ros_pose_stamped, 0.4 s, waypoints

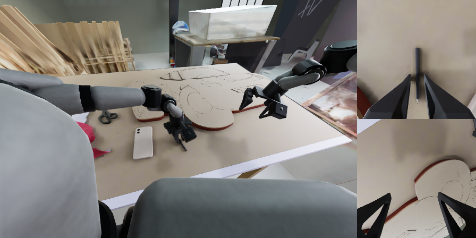R 420 -237 126, 6 25 -97, 24 94 26, 88. L 354 57 11, -23 -13 -96, -48 87 0, 26. Base. Camera 67 61 442, 69 1 -72, 2 -100 1
right_pose: {position: {x: 0.4195, y: -0.2371, z: 0.1263}, orientation: {x: 0.125, y: 0.984, z: 0.128, w: 0.012}}
right_gripper: {position: 0.0885}
left_pose: {position: {x: 0.3543, y: 0.0566, z: 0.0114}, orientation: {x: 0.247, y: -0.960, z: 0.035, w: 0.130}}
left_gripper: {position: 0.0255}
base: {forward: 0.0000, left: 0.0000, turn_left: 0.000}

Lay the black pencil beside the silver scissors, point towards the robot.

right_pose: {position: {x: 0.4195, y: -0.2372, z: 0.1262}, orientation: {x: 0.125, y: 0.984, z: 0.128, w: 0.012}}
right_gripper: {position: 0.0900}
left_pose: {position: {x: 0.3545, y: 0.0562, z: 0.0116}, orientation: {x: 0.248, y: -0.959, z: 0.036, w: 0.129}}
left_gripper: {position: 0.0000}
